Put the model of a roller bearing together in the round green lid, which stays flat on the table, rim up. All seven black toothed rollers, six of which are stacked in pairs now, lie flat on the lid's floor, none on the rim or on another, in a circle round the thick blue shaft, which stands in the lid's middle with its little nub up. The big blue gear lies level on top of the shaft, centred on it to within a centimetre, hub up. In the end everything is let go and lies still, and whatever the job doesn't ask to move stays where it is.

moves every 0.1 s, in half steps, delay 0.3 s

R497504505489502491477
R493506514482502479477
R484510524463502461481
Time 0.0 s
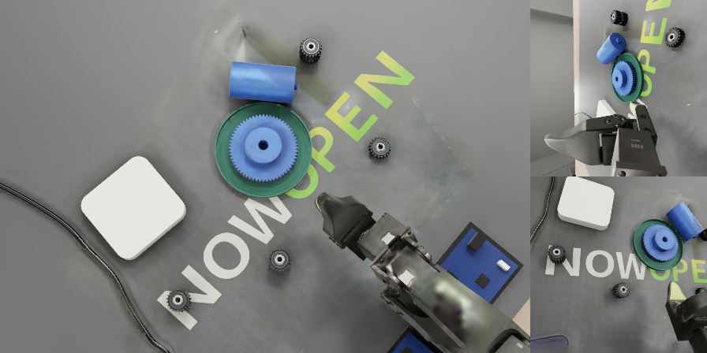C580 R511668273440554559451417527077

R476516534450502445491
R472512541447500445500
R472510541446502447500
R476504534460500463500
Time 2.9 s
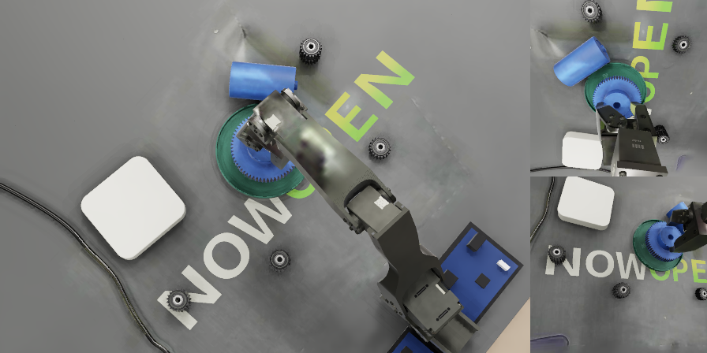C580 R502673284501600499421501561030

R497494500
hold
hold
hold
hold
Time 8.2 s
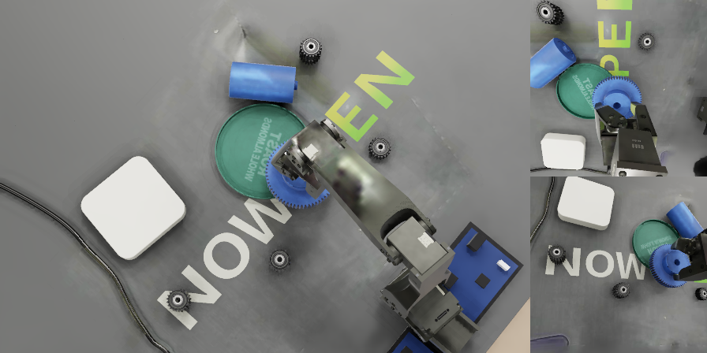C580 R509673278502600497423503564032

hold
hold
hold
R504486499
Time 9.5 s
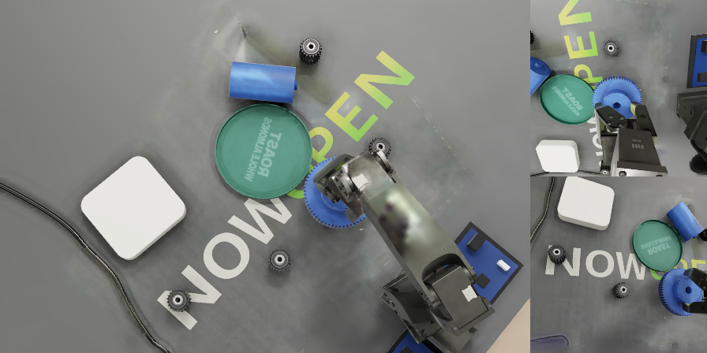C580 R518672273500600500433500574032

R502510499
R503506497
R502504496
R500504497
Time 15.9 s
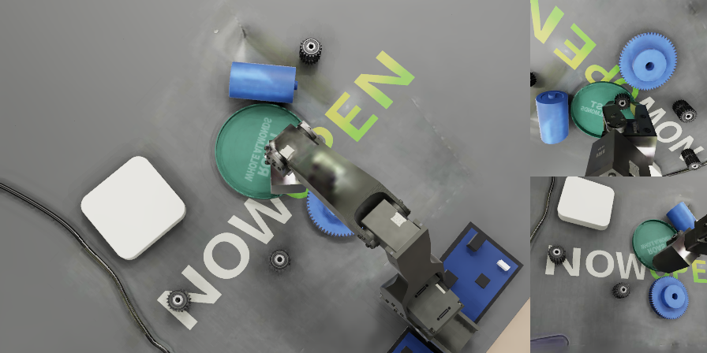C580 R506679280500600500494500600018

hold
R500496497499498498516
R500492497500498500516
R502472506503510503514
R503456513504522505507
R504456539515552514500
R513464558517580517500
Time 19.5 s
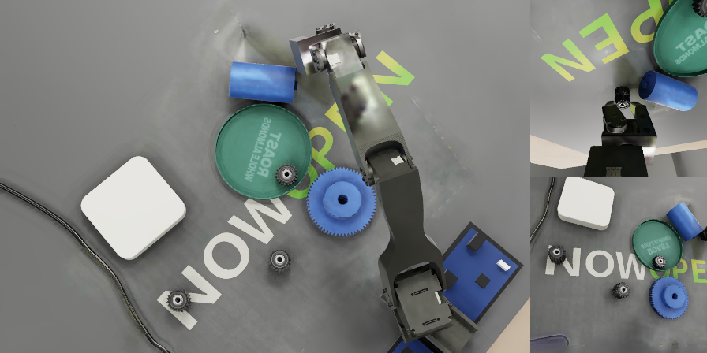C580 R513676307486592537594500533019

R498494501503498500505
R500494500
R500496500
R498494501
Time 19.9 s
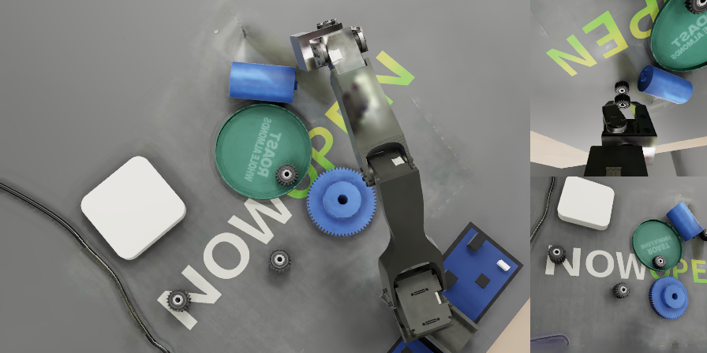C580 R513674307487592536594500533019

hold
hold
hold
hold
R488486486500492500490
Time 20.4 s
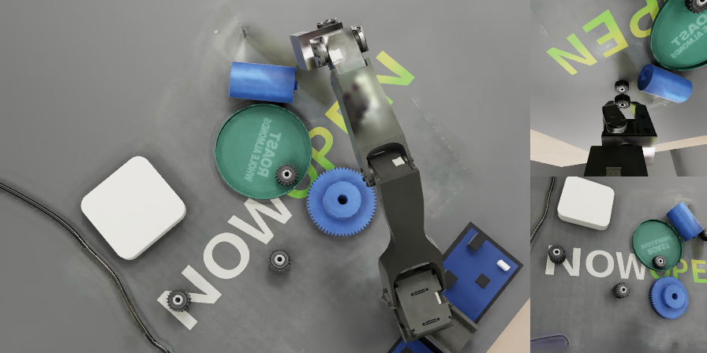C580 R513673307486592537594500534019

R476476473496484498490
R450482443499464498490
R429490419501446502490
R434522415496444498490
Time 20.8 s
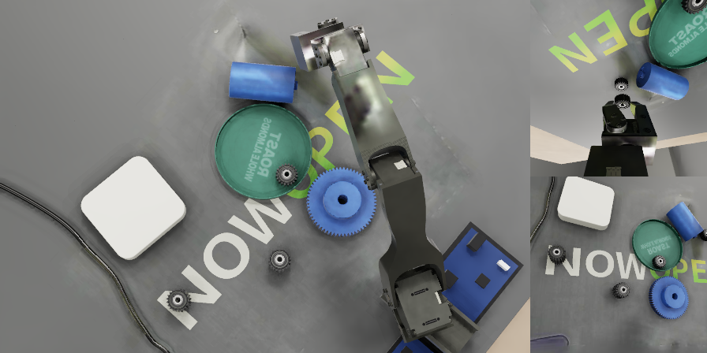C580 R512671306485592537593500536018

R443548425497448497490
R469552453495468494490
R491546481495488494490
R499534493496498495490
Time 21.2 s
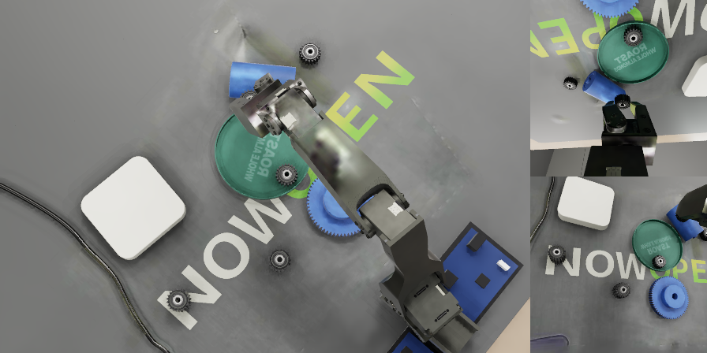C580 R498671291472591531574500568018

R502526493496500495490
R499516496
R500512497
R500510497
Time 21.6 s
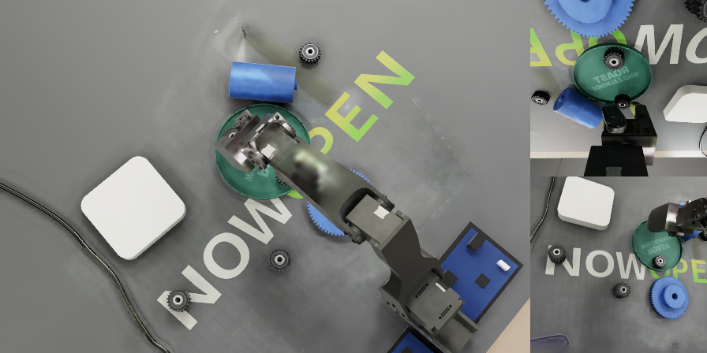C580 R495677287470591527567500574018

R500508497
R500506497
R500506497
R500506497
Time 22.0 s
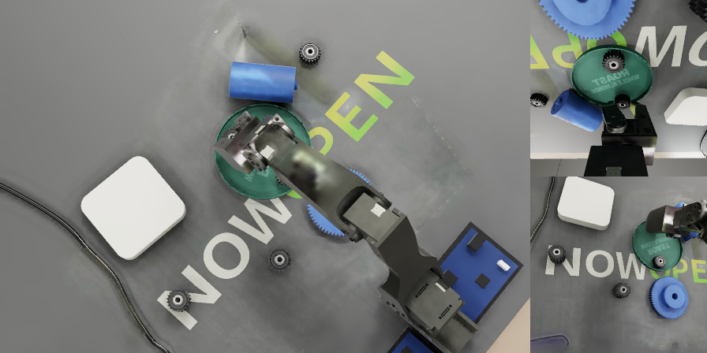C580 R495678287470591527567500574018

R500506497
R500504497
hold
hold
hold
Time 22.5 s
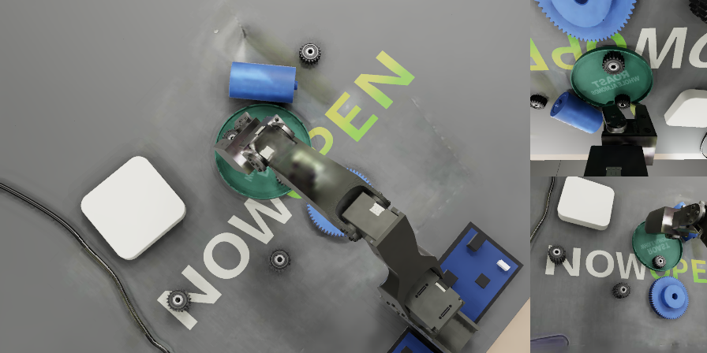C580 R495679287470591527567500574018

R497492500501498502516
R494486500503498503516
R501472504500506503514
R508462509498512501507
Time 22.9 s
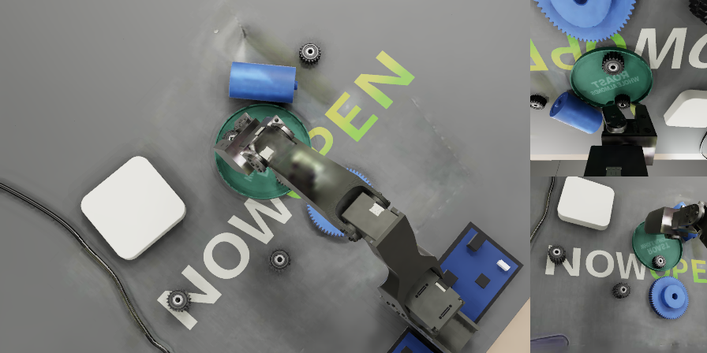C580 R495679287470591527567500575019

R521458530495538507500
R538464547487564506500
R544476557489574509500
R547490560491580511500
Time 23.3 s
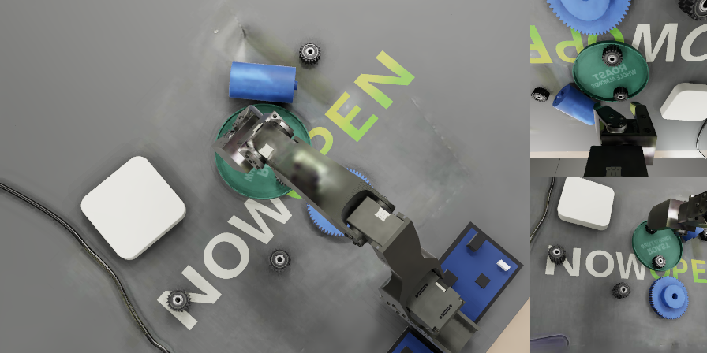C580 R496675287472593526570501571033

R550508557488578511500
R548514559492574512500
R535520544494552508500
R519518531504532507500
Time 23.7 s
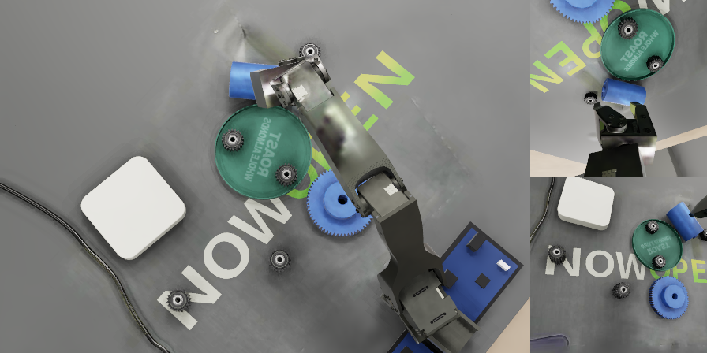C580 R505671299482593531597512522033

R512516514500518503500
R510514505497508500500
R505506503
R506500500
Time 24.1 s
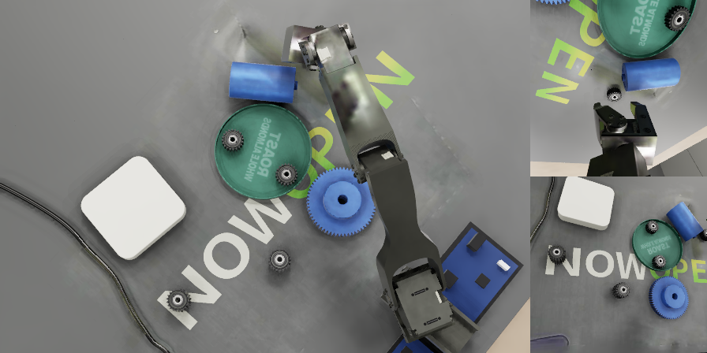C580 R511676306488594531598516489033

R506498500
R506500500
R505500503
R504500502
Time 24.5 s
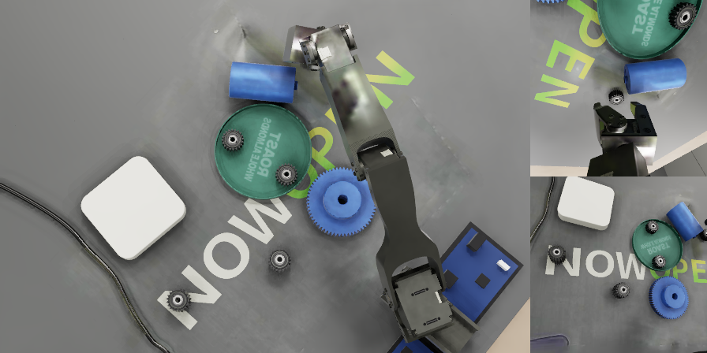C580 R511677306488595530598516488033

hold
hold
R503504503500500500495
R503508503502498499495
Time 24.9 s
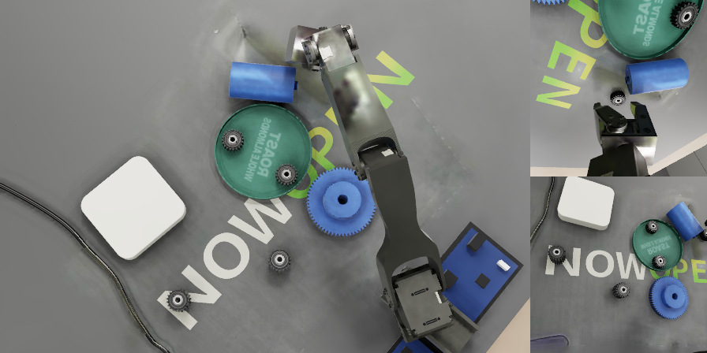C580 R512677307488595530598516487033

R503514500502498499491
R502522499499498498491
R503512497499500498491
R506498500503502500491
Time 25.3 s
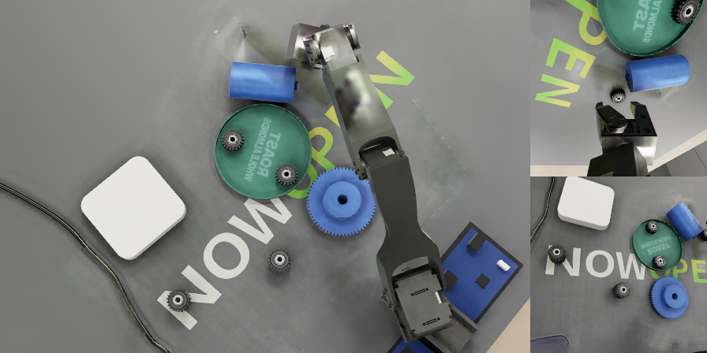C580 R512678307488594532597517486030

R504496499500500500491
R500494500500500500491
R500480500500500500491
R500468500500498500495
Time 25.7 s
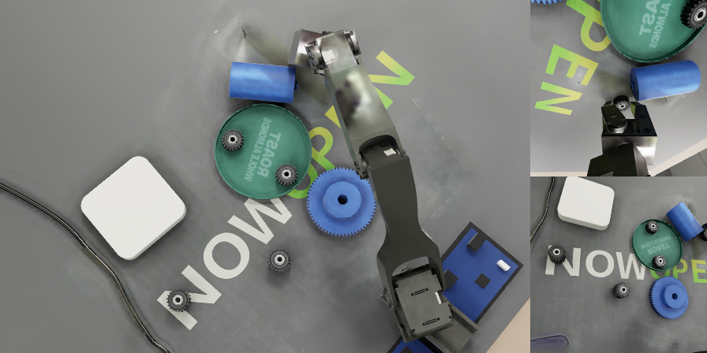C580 R512680307488594532597517485020

R498474504506498500495
R500488503506498500495
R500496500503500500505
R498494501
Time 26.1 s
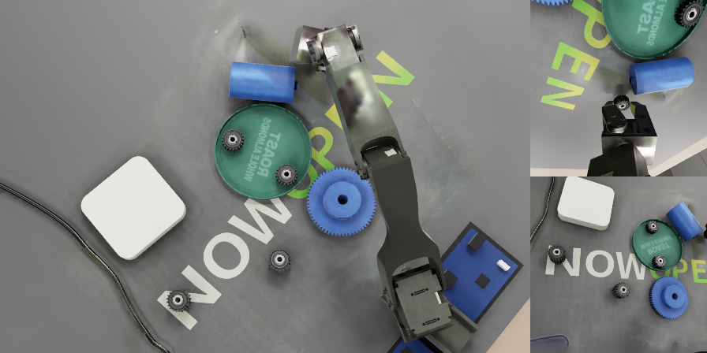C580 R513677307489595530597516485019

R500496500
hold
hold
hold
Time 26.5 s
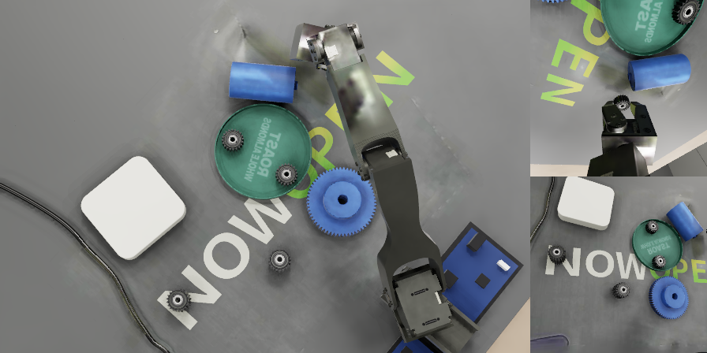C580 R513677307489594531597517485019

hold
R493478495500496500490
R488458489500492500490
R466444458502474499490
R449444423495458497490
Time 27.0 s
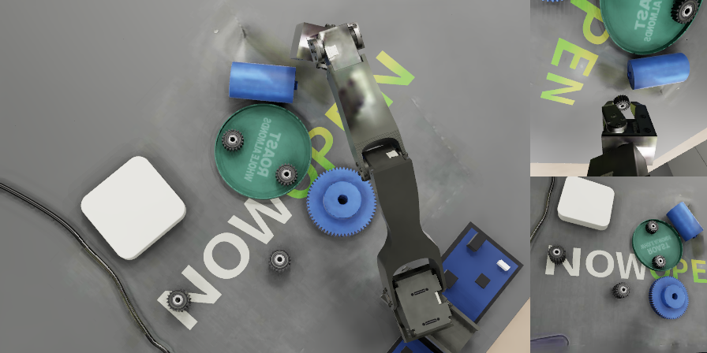C580 R513676306489595531597516485019

R443478407492446494490
R440510404492438494490
R454548420491446492490
R469574443493460492490
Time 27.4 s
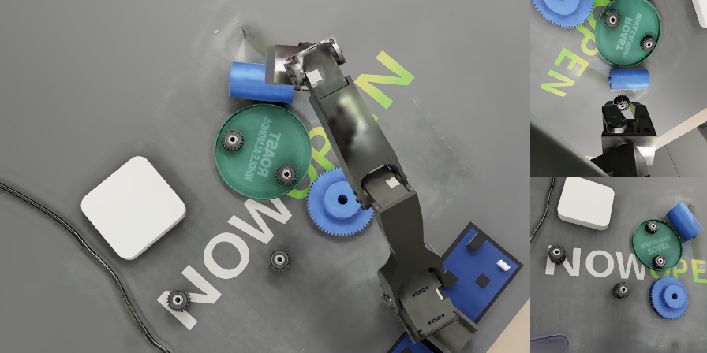C580 R505665296482594528598517506019

R488562465491478489490
R499540487495492494490
R500528497
R500520497
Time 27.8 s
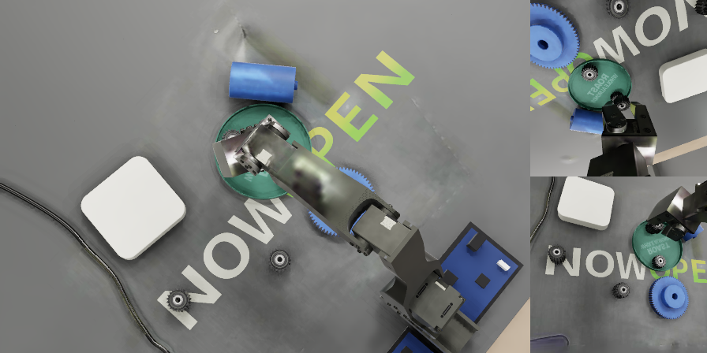C580 R496673281478596517591514538019

R500512497
R500512497
R500508497
R500506497
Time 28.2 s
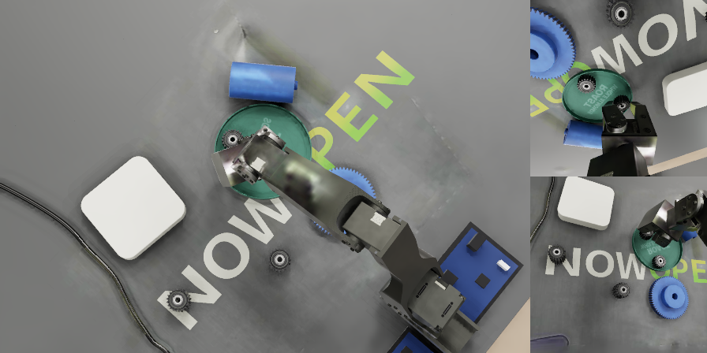C580 R496678281478596517591514540019

R500504497
R500504497
hold
hold
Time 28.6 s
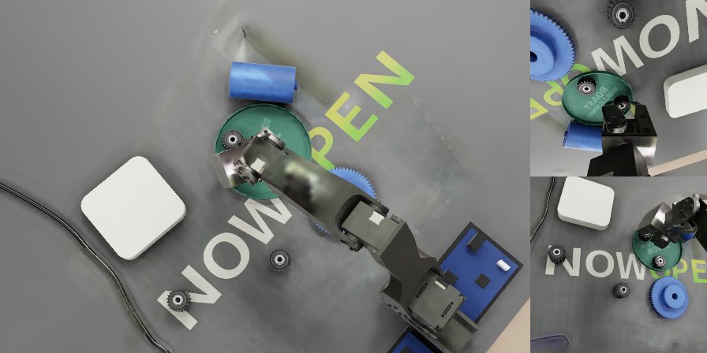C580 R496679281478596517591514540019

hold
R497494500501498502522
R494486500503498503522
R496480495500498500519
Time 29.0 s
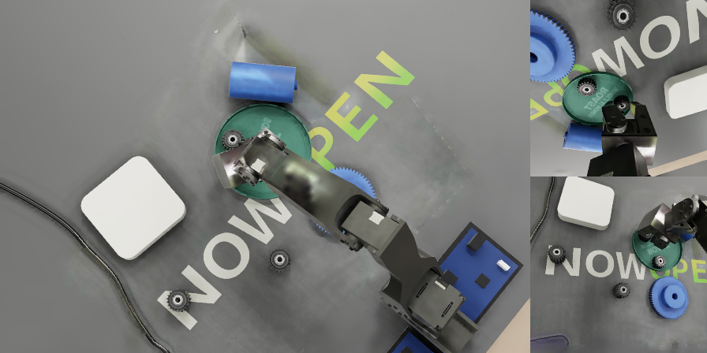C580 R496679281478596516591514540019

R495476491497500500509
R480478459495482497500
R468488427489464488500
R462490414488456484500
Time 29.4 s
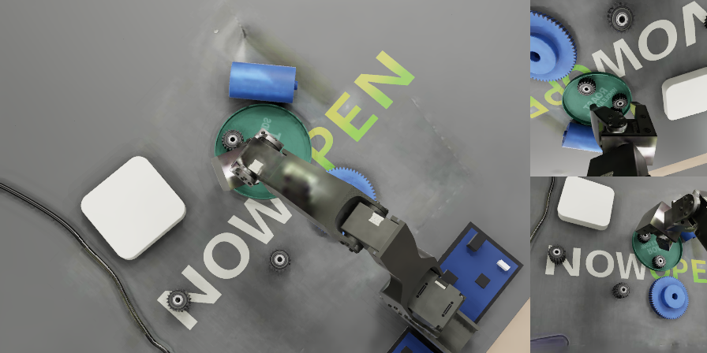C580 R496677280480597515590512541039

R457490408493452482500
R464494425497464487500
R470492444498476494500
R483494465499488496500
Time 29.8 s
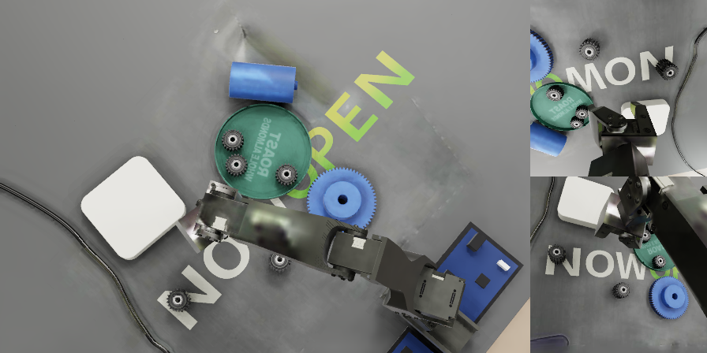C580 R489674264487599503575508566040

R489496481500496500500
R496498493
hold
hold
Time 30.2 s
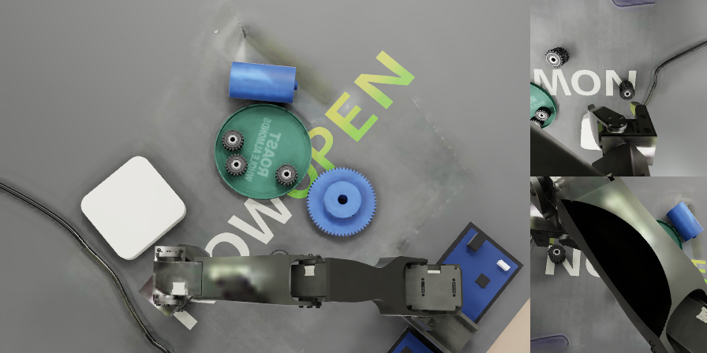C580 R483673253493600500563504578040

hold
R502500490500496503495
R504502480500490506495
R507514486500494500490
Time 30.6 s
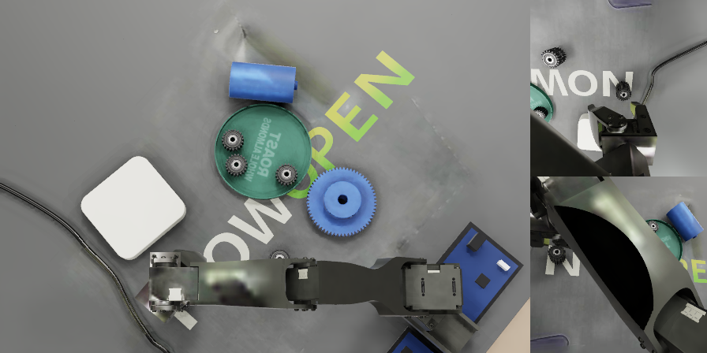C580 R483673252493600500562504578040

R503520497499500496490
R503518500500500497490
R500512500500500500490
R502504506500504500490
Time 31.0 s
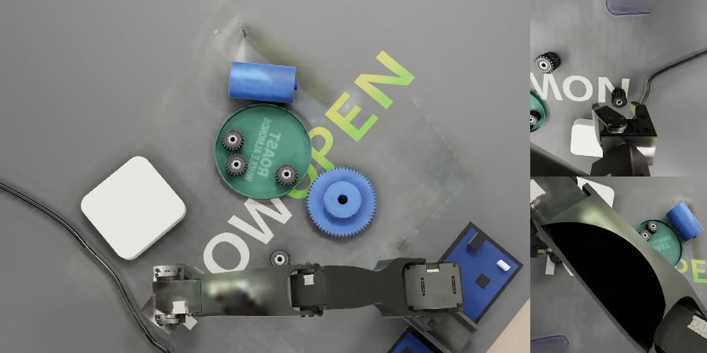C580 R484675250493600500559505581033

R502496511500508503490
R504496507500504500490
R501496504500502500490
R500482503500502500491
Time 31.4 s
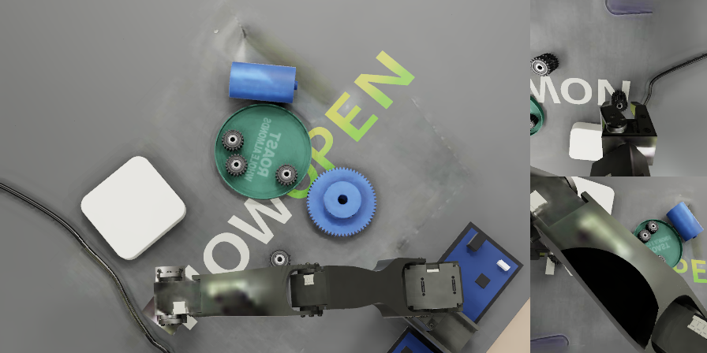C580 R484677250493600500559505581022

R500468503500502503495
R497478503500502506495
R497490503500502503495
R500496503500502500505
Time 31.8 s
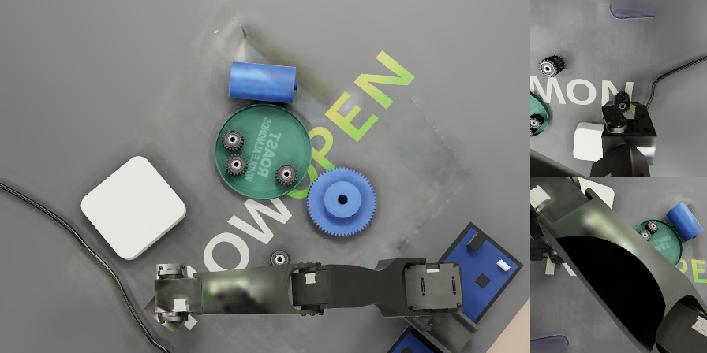C580 R485675251495600500560503580019

hold
hold
hold
hold
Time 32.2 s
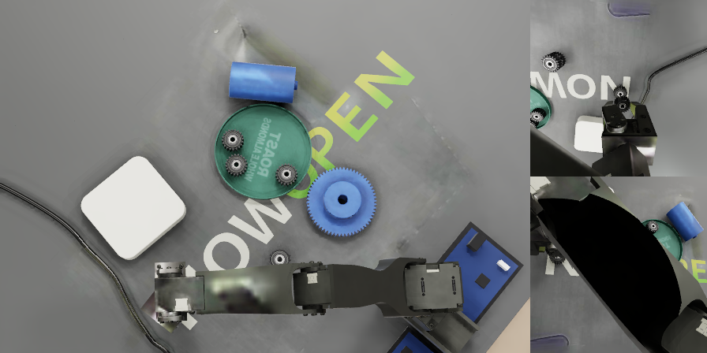C580 R484673251493600500559505580019

hold
R505486509500506500490
R507472518500510500490
R518476551500532503490
R528486581500554506490
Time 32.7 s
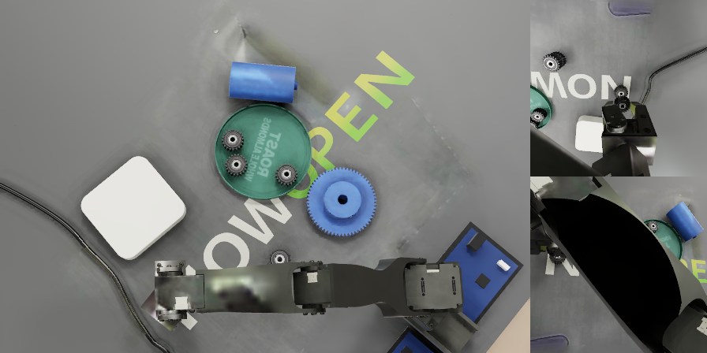C580 R485673251494600500561504579019

R538502589500562500490
R536510590500564500490
R536520593500564500490
R533528596501562502490
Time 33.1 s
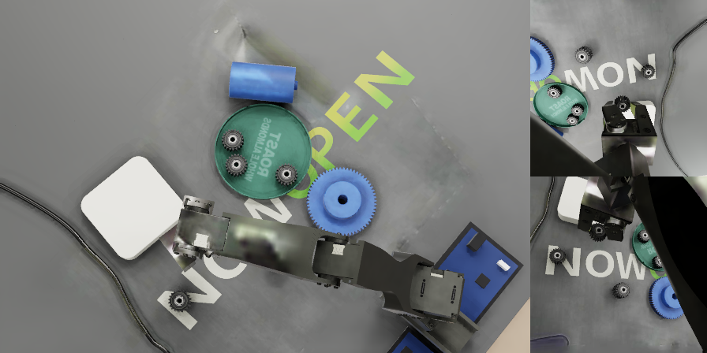C580 R489669264493600502582504558019

R527528577500548500490
R521522558500534500490
R511522531500516500490
R501522510
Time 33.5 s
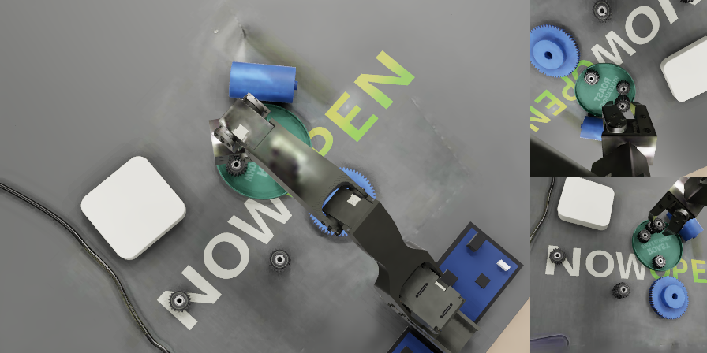C580 R497673284495600505599504514019

R499520498
R500514497
R499510498
R499506498
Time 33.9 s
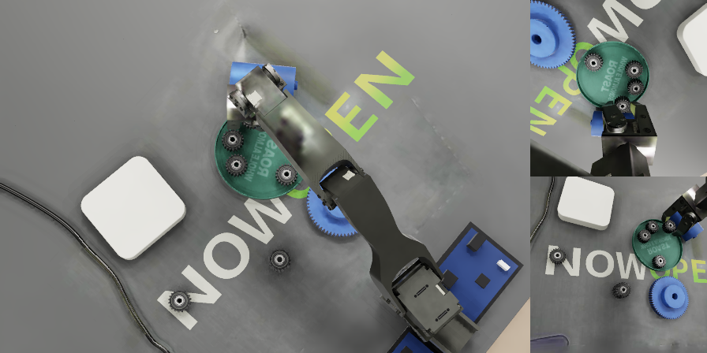C580 R499678290496600505600504502019

R499504498
R499504498
hold
hold
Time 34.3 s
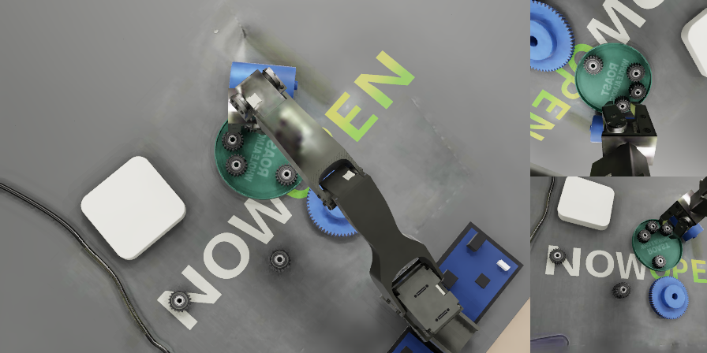C580 R499679290496600505600504502019

R497498497499498498528
R496496495497498497528
R498484494500492500524
R496474495504486502512
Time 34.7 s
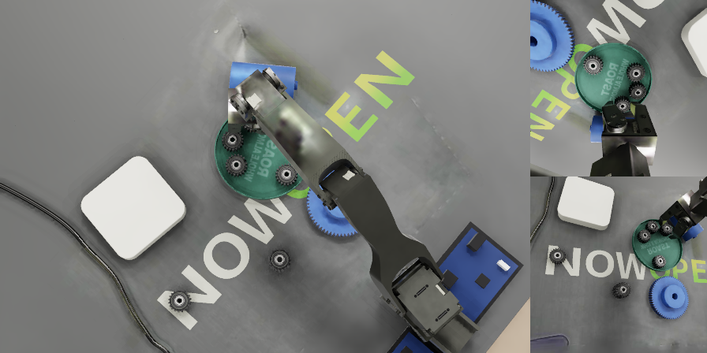C580 R499679290496600505600504502020

R500480476502462499500
R503486463502438499500
R509496450498424491500
R508498445498414491500
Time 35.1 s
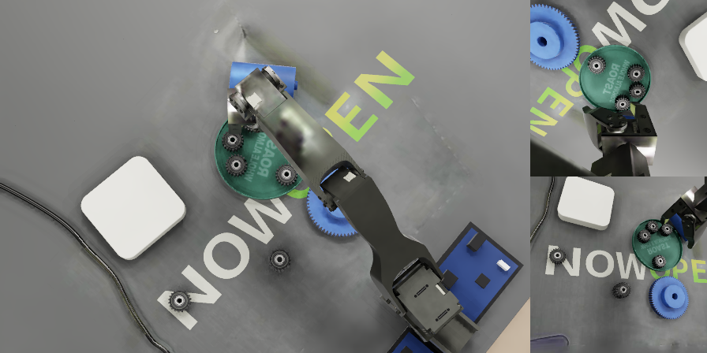C580 R499676289496600505599504510046

R510498444498414491500
R509498447499414493500
R509498450499414496500
R509498452499416496500
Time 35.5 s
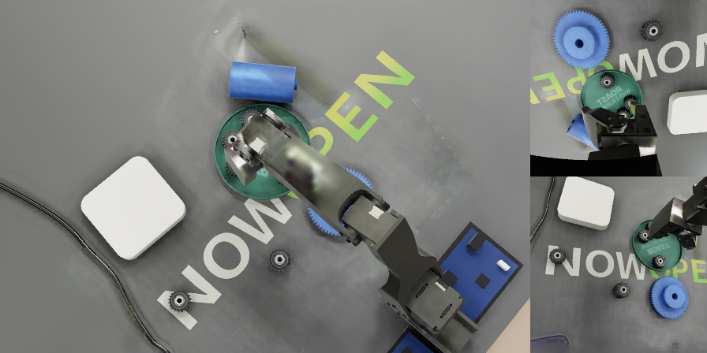C580 R501674279497600502577501564046

R507498465499436496500
R503500476500456497500
R502500485500472500500
R502500490500484500500
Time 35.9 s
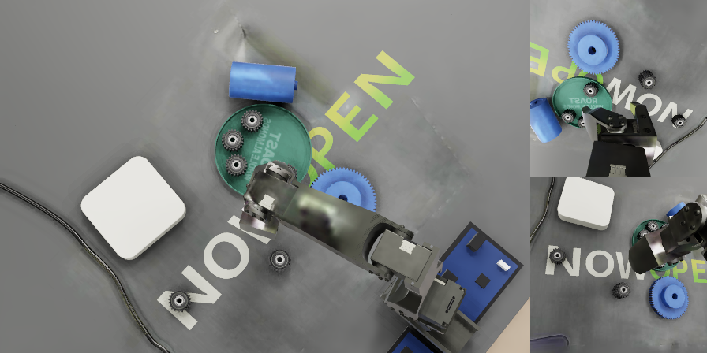C580 R502673269499600500524500597046

R499500496500490500500
hold
hold
hold
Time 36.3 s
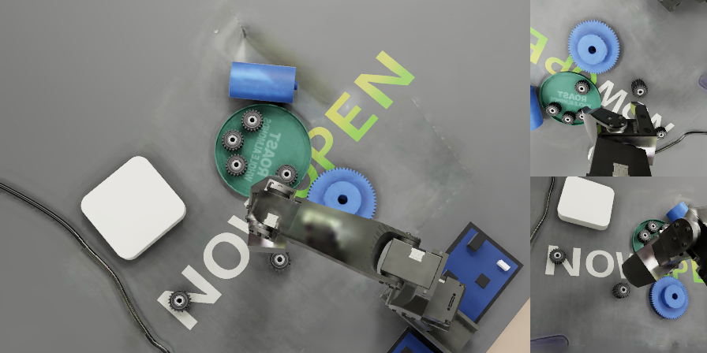C580 R503673266501600500507500600046

R501482492500492500495
R505466485500490500495
R507480475501478504495
R511502464501468504490
R512530474499478496490
